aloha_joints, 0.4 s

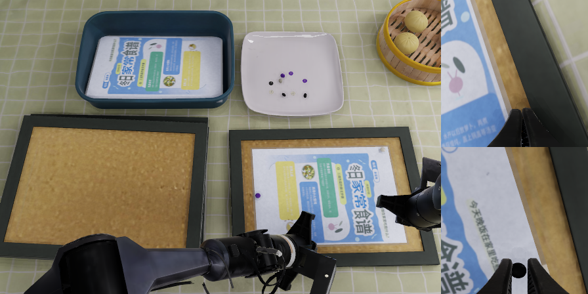R joints -15 81 -40 0 46 1, 231 -356 56, 11 -2 -99, -26 -97 -1, 9. L joints -72 119 -74 7 14 38, 171 -179 25, 20 -55 -81, -86 30 -41, 0. Camera 3 -7 866, 41 1 -91, 2 -100 0
[-1.262, 2.069, -1.292, 0.126, 0.241, 0.666, 0.00, -0.267, 1.418, -0.697, 0.000, 0.803, 0.022, 0.09]

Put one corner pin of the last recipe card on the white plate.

[-1.261, 2.080, -1.296, 0.119, 0.264, 0.673, 0.01, -0.207, 1.541, -0.909, -0.008, 0.860, 0.027, 0.00]
